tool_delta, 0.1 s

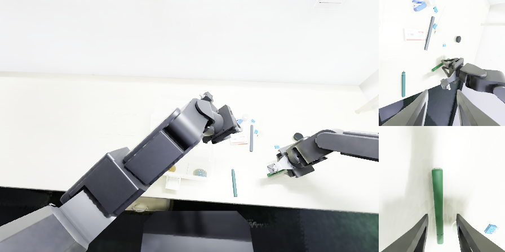R 343 622 192, 0 100 2, -34 -2 94, 38. L 124 434 240, 72 68 12, 67 -73 11, 39. Base. Camera 645, -1 86 52, 100 1 0

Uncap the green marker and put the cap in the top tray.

R504495503501501500501 L500500500500500500501 B500500500
